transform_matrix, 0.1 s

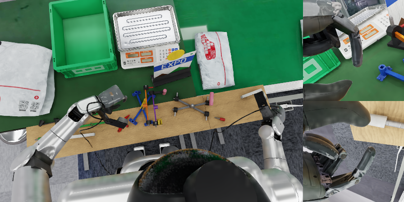R 256 -612 55, 23 0 -97, 9 -100 2, 32, tips 68 135 109, 68 147 132, 26 100 80, 23 99 84, 8 124 87. L 358 129 127, 10 -25 -96, -53 81 -26, 18, tips 38 -135 107, 22 -134 144, -11 -109 87, -17 -111 85, -26 -133 88. Camera 155 10 1008, 22 -3 -98, -13 -99 0
right matrix: 0.969 0.087 0.229 0.256 0.089 -0.996 0.002 -0.612 0.229 0.018 -0.973 0.055; gripper: 0.032; thumb: 0.068 0.135 0.109; index: 0.068 0.147 0.132; middle: 0.026 0.100 0.080; ring: 0.023 0.099 0.084; little: 0.008 0.124 0.087
left matrix: -0.844 -0.526 0.100 0.358 -0.534 0.809 -0.247 0.129 0.049 -0.261 -0.964 0.127; gripper: 0.018; thumb: 0.038 -0.135 0.107; index: 0.022 -0.134 0.144; middle: -0.011 -0.109 0.087; ring: -0.017 -0.111 0.085; little: -0.026 -0.133 0.088

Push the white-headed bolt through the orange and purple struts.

right matrix: 0.979 0.013 0.206 0.250 0.008 -1.000 0.023 -0.614 0.206 -0.021 -0.978 0.046; gripper: 0.030; thumb: 0.068 0.135 0.108
left matrix: -0.844 -0.527 0.100 0.358 -0.534 0.809 -0.246 0.129 0.049 -0.261 -0.964 0.127; gripper: 0.022; index: 0.022 -0.133 0.144
